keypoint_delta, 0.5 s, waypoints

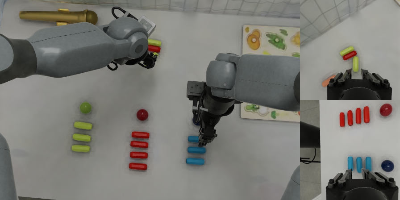R 139 1244 181, -11 93 -36, 8 37 93, 26. L -8 1253 426, 17 96 21, 78 0 -62, 27. Camera 1331, 0 97 23, 100 0 0

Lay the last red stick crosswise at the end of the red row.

R500500500500498496500501504 L511564515496499503503499497
